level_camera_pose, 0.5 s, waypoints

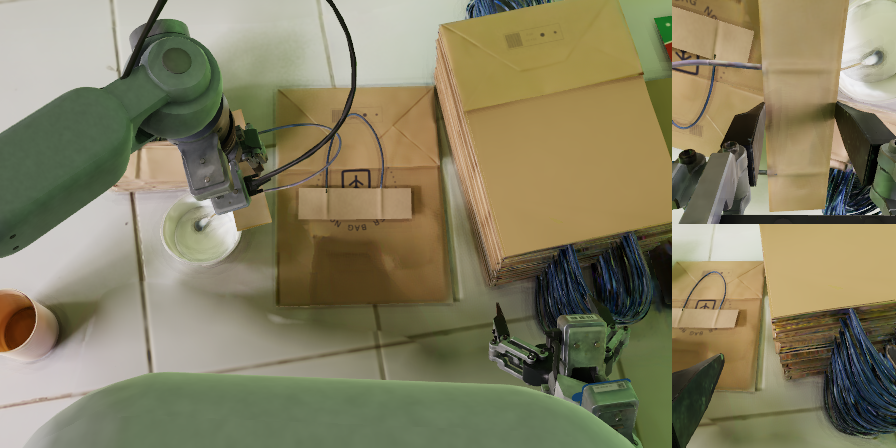R 231 977 186, -6 61 79, 100 -2 10, 101. L -121 1061 360, 12 99 3, -95 12 -27, 44. Camera 1196, 0 96 27, 100 0 0
R558744296494561579600498510101 L470765340512599503405512473044

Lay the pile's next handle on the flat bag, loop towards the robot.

L481766335509599496408510537030
